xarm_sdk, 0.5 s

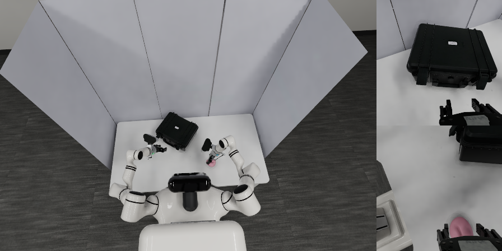R 354 -161 110, 5 21 -98, 90 -43 -5, 61. L 440 176 152, 45 -37 -81, -48 -87 13, 47. Camera -132 10 1512, 48 -2 -88, -5 -100 0
right.set_servo_cartesian([354.0, -161.2, 109.6, -177.0, -12.1, 63.9])
right.set_gripper_position(850)
left.set_servo_cartesian([439.7, 176.4, 152.1, 171.2, -34.7, -23.8])
left.set_gripper_position(655)

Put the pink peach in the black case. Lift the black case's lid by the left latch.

right.set_servo_cartesian([352.6, -174.6, 102.3, -178.6, -10.1, 70.1])
left.set_servo_cartesian([463.0, 197.2, 153.7, 173.0, -37.7, -25.4])
left.set_gripper_position(653)
